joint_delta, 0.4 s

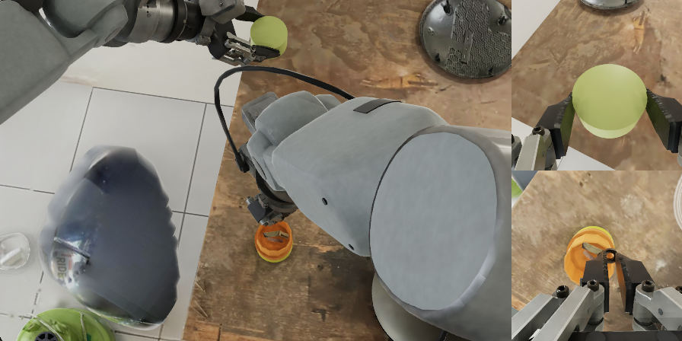R joints -116 -77 46 101 134 -30 -4, 445 -164 79, 1 0 -100, 65 -76 1, 12. L joints -8 -77 51 -46 -52 20 36, 708 -114 107, 31 -70 -64, -92 -40 0, 55. Camera 202 -161 960, 33 4 -94, 13 -99 0

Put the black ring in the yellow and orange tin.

R509505509533510507521494 L500500500500500500500488
